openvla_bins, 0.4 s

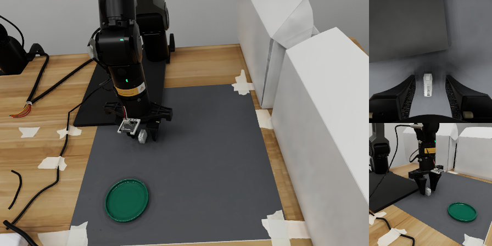R -93 24 541, 6 68 73, 98 10 -18, 44. Camera 446, -8 -63 -77

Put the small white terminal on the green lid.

128 128 128 128 128 128 114
